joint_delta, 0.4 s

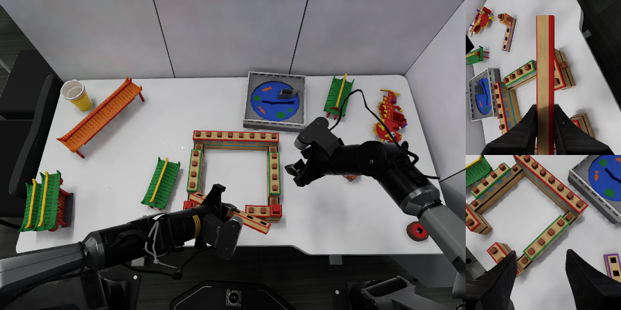R joints 20 77 -53 27 45 -41, 284 -141 210, 33 46 -82, 71 -70 -11, 51. L joints -65 74 -40 22 20 37, 171 17 182, 37 -53 -76, -76 30 -58, 15. Camera 2 -5 852, 42 2 -91, 1 -100 -2

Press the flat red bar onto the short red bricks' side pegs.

R465487529491453441501 L518660389211684504485
